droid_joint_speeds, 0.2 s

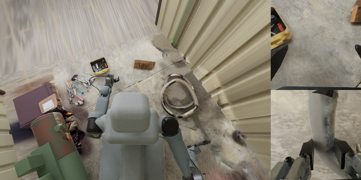R joints -137 67 48 82 78 2 5, -185 -596 58, 15 -42 -90, -87 -49 8, 30. L joints 71 -74 -25 -101 -13 38 1, 536 220 215, 79 -11 -60, -15 -99 -2, 101. Camera -47 -21 1514, 31 1 -95, 2 -100 0

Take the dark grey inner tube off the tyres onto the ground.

[0.06, 0.00, -0.02, -0.13, -0.01, 0.02, -0.08, 1.00, 0.00, 0.00, 0.00, 0.00, 0.00, 0.00, 0.00, 0.00]
